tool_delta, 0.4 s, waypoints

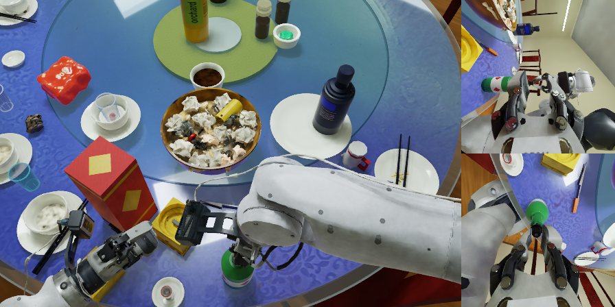R 17 683 207, -19 98 4, 25 1 97, 16. L -153 657 234, 74 -1 67, 1 -100 -2, 37. Camera 900, 0 85 52, 100 0 0

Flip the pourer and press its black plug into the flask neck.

R509501464500501500484 L454491541499501498501
